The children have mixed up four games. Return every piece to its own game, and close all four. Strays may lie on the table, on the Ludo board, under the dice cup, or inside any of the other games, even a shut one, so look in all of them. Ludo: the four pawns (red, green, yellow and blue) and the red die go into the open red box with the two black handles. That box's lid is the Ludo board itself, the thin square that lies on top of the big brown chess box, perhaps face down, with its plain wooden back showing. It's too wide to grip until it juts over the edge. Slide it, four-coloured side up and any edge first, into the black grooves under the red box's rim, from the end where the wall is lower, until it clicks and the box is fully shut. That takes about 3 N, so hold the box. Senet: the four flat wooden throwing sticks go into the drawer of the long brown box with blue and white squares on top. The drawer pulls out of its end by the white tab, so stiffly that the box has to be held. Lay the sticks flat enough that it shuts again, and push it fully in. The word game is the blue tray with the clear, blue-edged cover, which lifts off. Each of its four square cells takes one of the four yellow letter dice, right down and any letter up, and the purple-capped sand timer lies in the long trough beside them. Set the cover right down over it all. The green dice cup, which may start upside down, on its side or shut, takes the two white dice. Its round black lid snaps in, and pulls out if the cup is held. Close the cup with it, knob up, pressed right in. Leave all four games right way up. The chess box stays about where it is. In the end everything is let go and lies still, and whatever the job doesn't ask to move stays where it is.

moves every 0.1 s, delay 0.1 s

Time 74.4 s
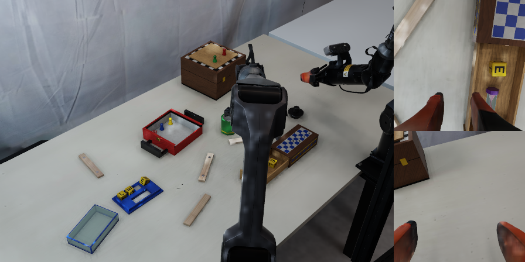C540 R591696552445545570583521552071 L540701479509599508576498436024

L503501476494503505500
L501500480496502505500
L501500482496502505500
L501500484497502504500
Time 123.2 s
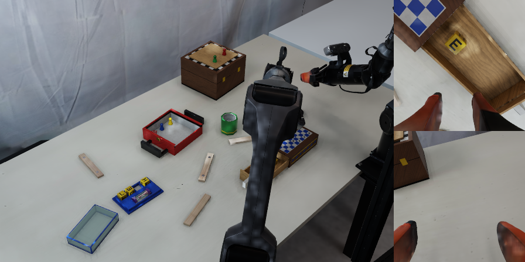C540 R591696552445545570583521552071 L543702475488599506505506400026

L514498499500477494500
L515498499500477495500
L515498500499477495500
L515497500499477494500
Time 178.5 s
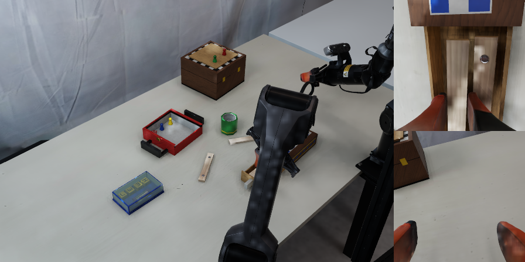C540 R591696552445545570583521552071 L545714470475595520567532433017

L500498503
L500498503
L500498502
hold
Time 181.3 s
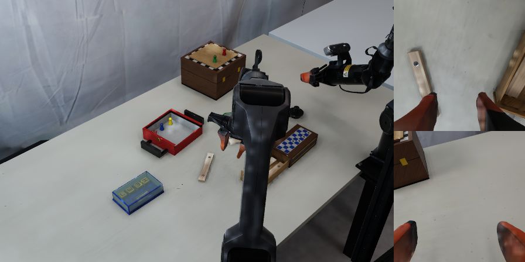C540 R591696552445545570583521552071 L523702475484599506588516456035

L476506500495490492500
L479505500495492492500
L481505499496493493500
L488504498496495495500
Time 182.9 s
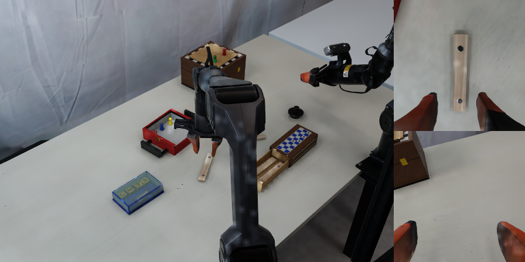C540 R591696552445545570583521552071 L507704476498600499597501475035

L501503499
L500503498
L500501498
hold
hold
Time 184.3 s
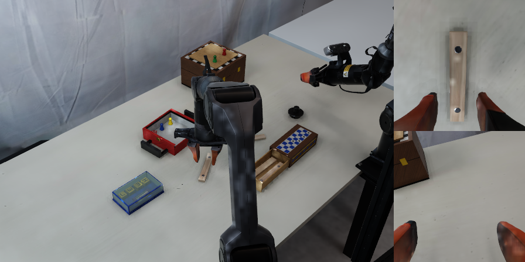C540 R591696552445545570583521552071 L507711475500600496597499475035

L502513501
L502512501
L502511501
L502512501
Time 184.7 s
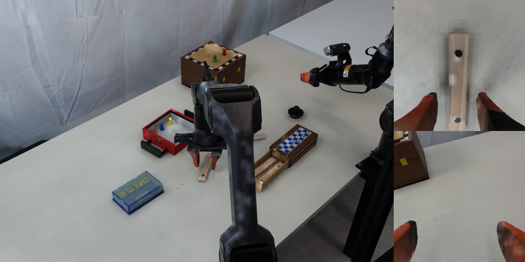C540 R591696552445545570583521552071 L507715475500600496597499475035

L502512501
L502509501
L502506501
L502503501
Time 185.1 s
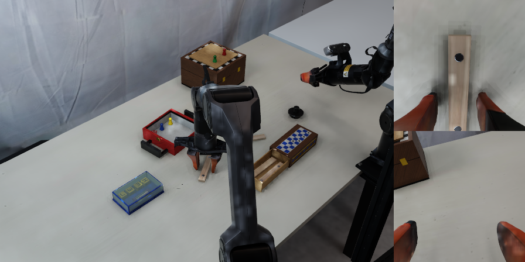C540 R591696552445545570583521552071 L507717475500600496597499476035

L502503501
L502502500
L502502500
L502502500
L502501501
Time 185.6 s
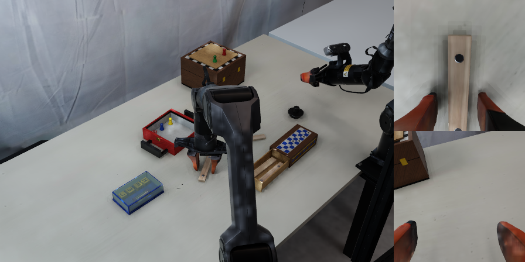C540 R591696552445545570583521552071 L507718475500600497597499476035

L502500501
L502500501
hold
hold
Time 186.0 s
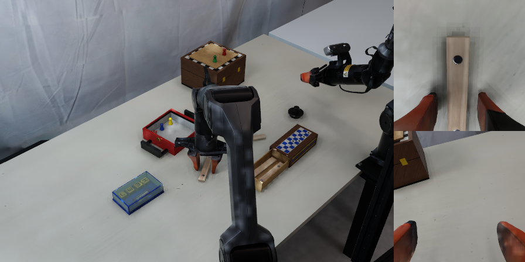C540 R591696552445545570583521552071 L507718476500600497597499475035

hold
hold
hold
L499500499499499499474
L499500499499499499474
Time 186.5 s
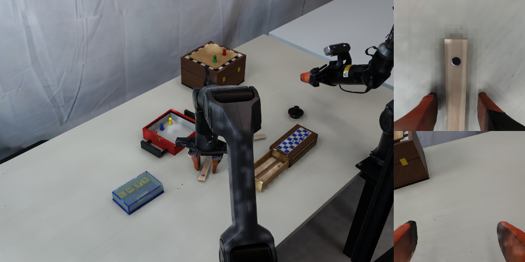C540 R591696552445545570583521552071 L508718476500600497597499475029

L500500499499500500487
L499500499500500500492
L499500500500500500492
L499500500500500500492
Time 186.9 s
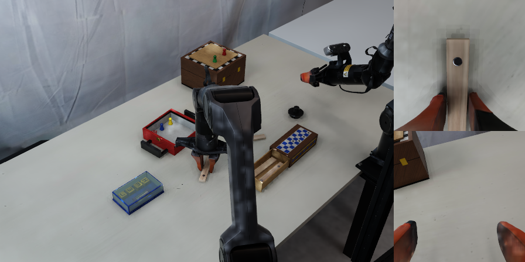C540 R591696552445545570583521552071 L508718476500600497597499475018

L499488499
L499476499
L502465500501501501490
L505456501502502502490
L517453501506507506490
L529453499508512510490
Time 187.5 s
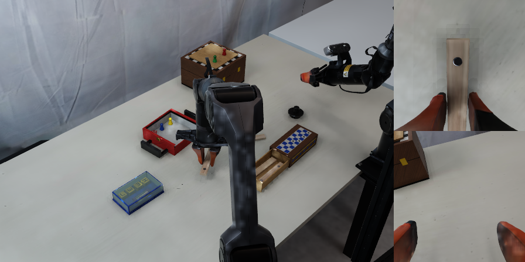C540 R591696552445545570583521552071 L509710475500600497597499474018

L537461498509515512490
L539469496508516512490
L528479497506512509490
L528483499507512509490
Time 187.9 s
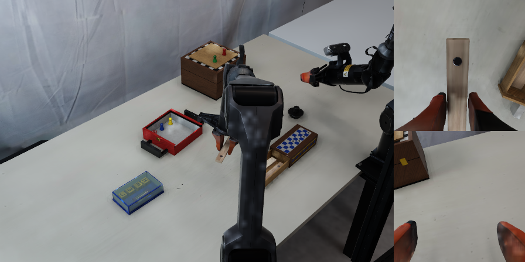C540 R591696552445545570583521552071 L521699473490599504590511459018

L532485500508514510490
L526487501508512508490
L530492501508513508490
L534496501507515508490
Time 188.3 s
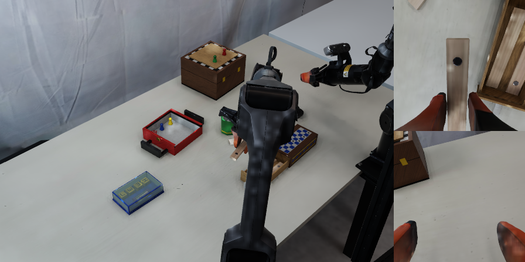C540 R591696552445545570583521552071 L532697472482598511582521447018

L527496502506512507490
L527505502505512507490
L524513503504511506490
L516513503504508505490
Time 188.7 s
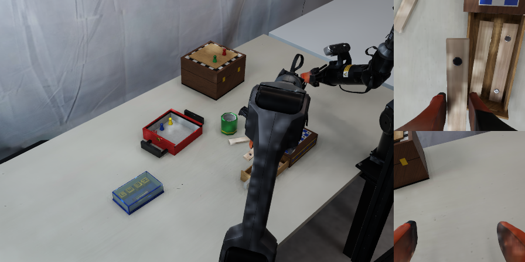C540 R591696552445545570583521552071 L541698471477596518572529437018

L510518503503505503490
L504518503502502502490
L502518504
L502514503
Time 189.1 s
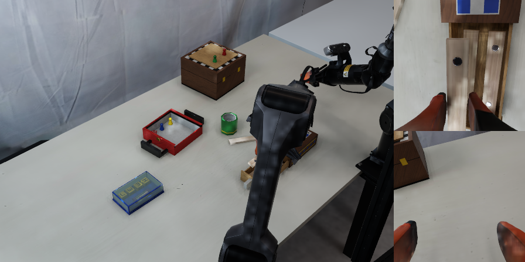C540 R591696552445545570583521552071 L544704470475595520568532434018

L502511503
L501510503
L501509503
L501509503
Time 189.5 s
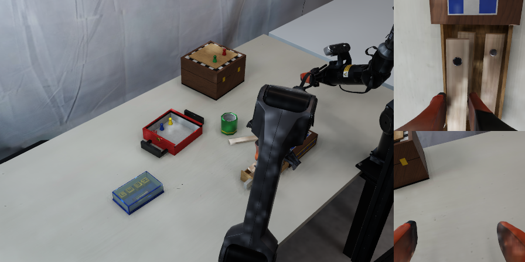C540 R591696552445545570583521552071 L545708470475595520568532434018

L501508503
L501508503
L501506503
L501503503
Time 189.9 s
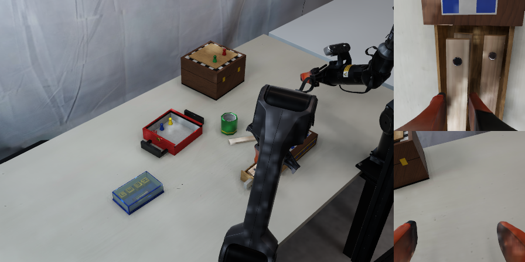C540 R591696552445545570583521552071 L544711471475595520568532434018

L501501503
L502500503
L501500502
L501500502
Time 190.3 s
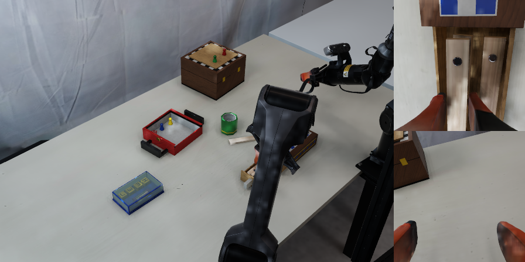C540 R591696552445545570583521552071 L545712471474594521568533434018

hold
hold
hold
hold
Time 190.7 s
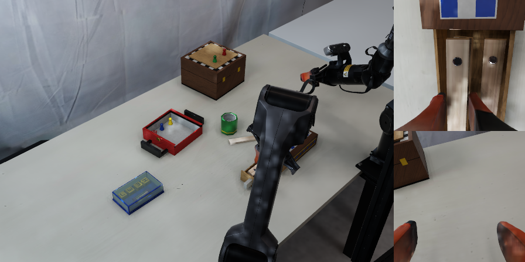C540 R591696552445545570583521552071 L545712471474594521567533434018

L500500500500500500514
L500500500500500500507
hold
hold
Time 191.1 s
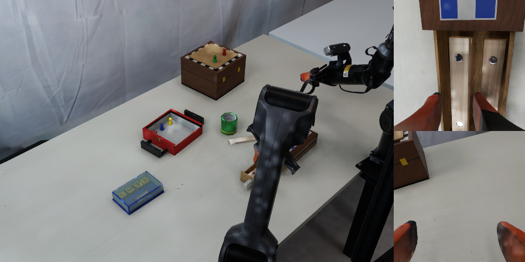C540 R591696552445545570583521552071 L545712471474594521567533434026

hold
hold
hold
R493502493501497493465 L501486499
R486504487503493487465 L502473498
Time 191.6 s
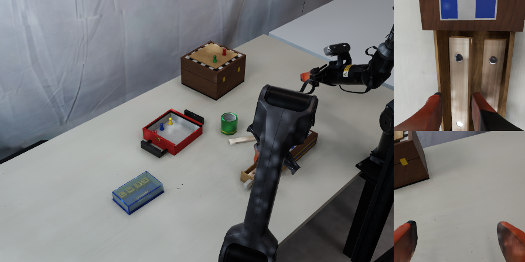C540 R590696552445546570583520553064 L545712471474594522567533434025

R482505482504490482479 L497462493500499500500
R481506480505489481500 L492455490500497499500
R483506482504489482500 L480464483499494498500
R485504485504490485500 L470474478499490497500
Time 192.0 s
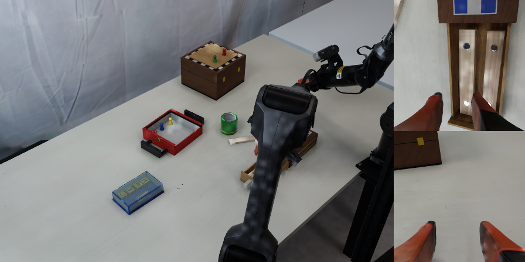C540 R585697546446553565578503563036 L544702470474594522567534434025

R486503486503491487500 L463483475498488497500
R485501488503491488500 L460487472498487497500
R485500488503491488500 L461487472499487497500
R484501488502490488500 L462486472499486497500
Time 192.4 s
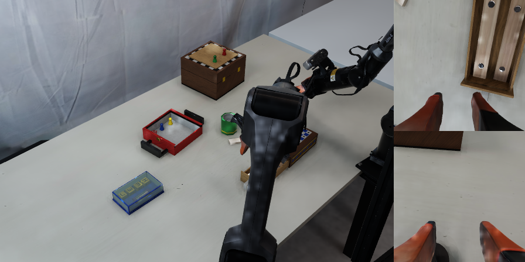C540 R581699541447560560569490571036 L533697463474595518575532442025

R489500492502493492500 L474489480499490498500
R488500491501493492500 L474490480500489497500
R486499489501492492500 L471489478501488497500
R483500486501490490500 L466488474501485496500
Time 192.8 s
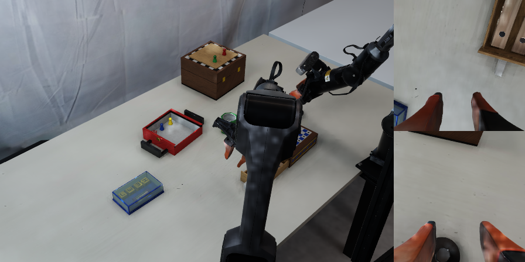C540 R577700538448565556561482577036 L523694457474595516583530453025

R481501484500489490500 L463487474502484496500
R480502482499488489500 L463488473503483496500
R481501483498489490500 L468489475503484497500
R480502482497488490500 L468489475503484497500
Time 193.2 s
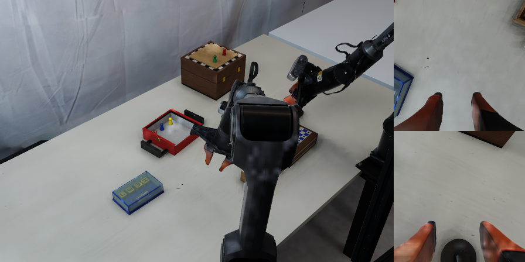C540 R571700533450571549547476585036 L511691450475596514591528469025

R478503480496486490500 L467488475504482497500
R481503482496488491500 L472489478503484497500
R480505480495487490500 L472489478504484497500
R478506477495486488500 L470489476504482497500
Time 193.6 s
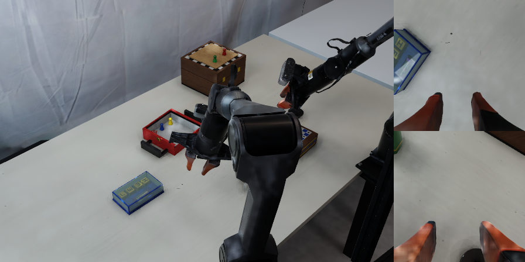C540 R565701528451578539532475591036 L500687444475596514595527487025

R482505481496489490500 L475491479503485497500
R482505480496488489500 L474491478504484498500
R480506479496487488500 L472490477504482498500
R483505482496489490500 L478491481504485498500
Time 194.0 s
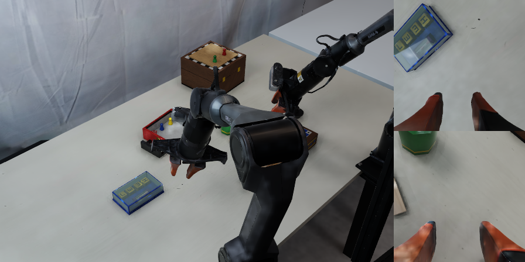C540 R559702522455585528516476596036 L490685438474596513596526506025

R482505479494488491500 L479491482504486498500
R480506477492486490500 L479491482504486498500
R483504481493489492500 L485493486503489498500
R484504481492489494500 L492494492502494499500
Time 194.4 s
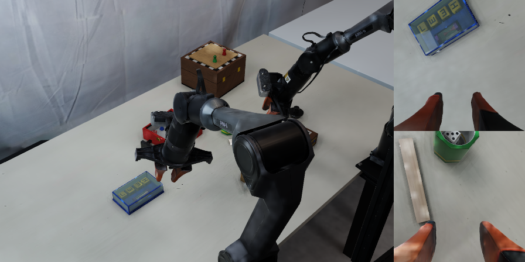C540 R552703516461590517500481598036 L482683432473595512594524522025

R485504482491490495500 L498495496
R485504481491490495500 L501495498
R488503484493492496500 L501495498
R490502486494493497500 L501496498
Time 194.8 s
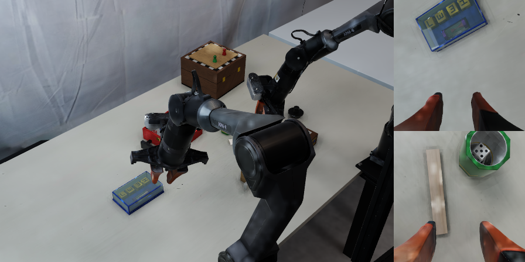C540 R547704512464593506489490599036 L480683431473595512594524525025

R492501488494493498500 L501497499
R492501489494494498500 L500498499
R492501489495494498500
R493501490495495498500
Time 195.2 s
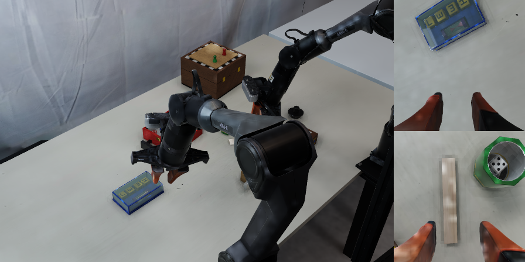C540 R545705509466594498482495598036 L481682431473596513594523526025

R493501490495495498500
R494500491495496499500
R496500493497497499500
R498500495
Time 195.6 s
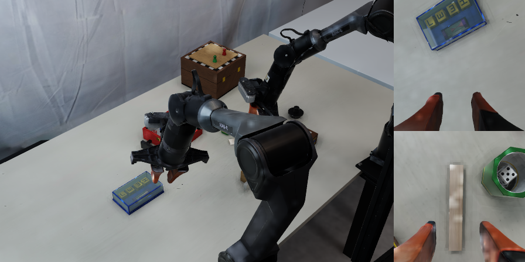C540 R543706508468594493478499598036 L481682431473595513594523526025

R499500496
R499499496
R499499496
R499499497
R500500498
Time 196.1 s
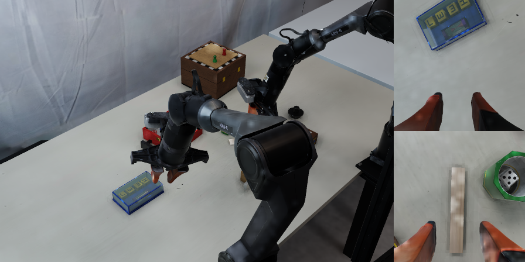C540 R542705507468594493477500597036 L481682431473595513594523526025

hold
hold
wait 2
R499510500
R498519500499501500500
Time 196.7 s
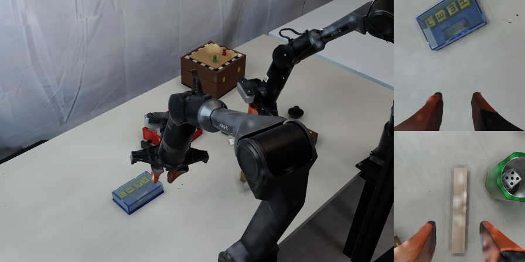C540 R542706507468594492477501597036 L481682431473595513594523526025

R499517500
R499518500
R499517500
R499518500
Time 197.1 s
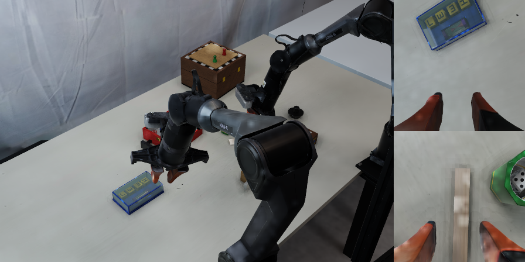C540 R541711506468594490477502597036 L481682431473595513594523526025

R500516500
R500514500
R501512500
R501511500
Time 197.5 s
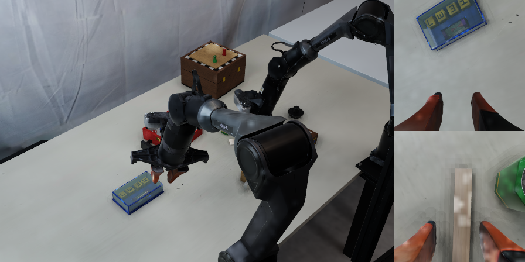C540 R540715506468594490477502597036 L481682431473595513594523526025

R501511500
R501511500
R501509500
R502506500
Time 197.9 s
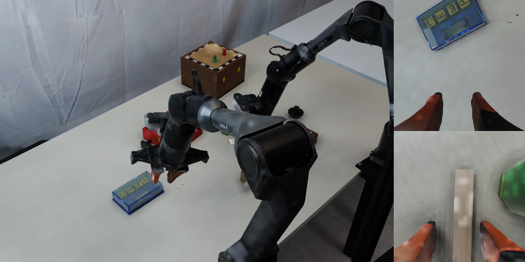C540 R539718505468594490477502597036 L481682431473595513594523526025

R503504501
R503503501
R503503501
R503503501
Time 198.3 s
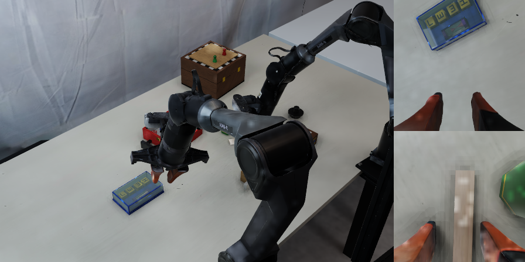C540 R539718505468594490477502597036 L481682431473595513594523526025

R503502501
R502502501
R502502501
R502501500
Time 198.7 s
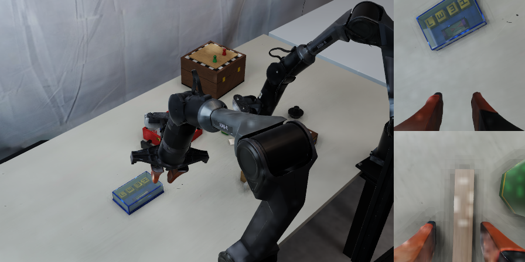C540 R539719505468594491477502597036 L481682431473595513594523526025

R502501500
R502501500
R502501499
R502501499
R502501499
R502501499
R502501499
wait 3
R501501500500500500473
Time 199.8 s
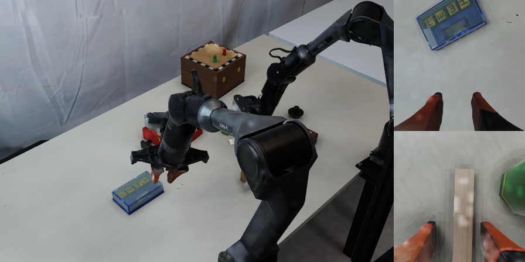C540 R540719505467594491478501597036 L481682431473595513594523526025

R501501500500500500473
R500500499500500500486
R500501499500500500493
R500501500500500500493
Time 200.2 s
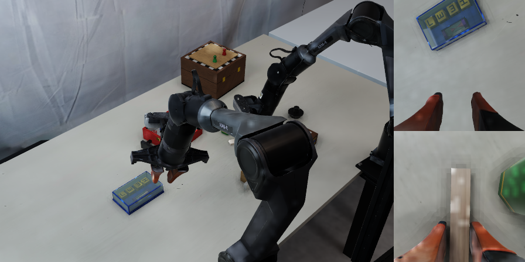C540 R540719506467594492478501598017 L481682431473595513594523526025

R500501500500500500493
R500488500
R500475501
R500462501
R496451503
R492446505502501504490
R491444506502501504490
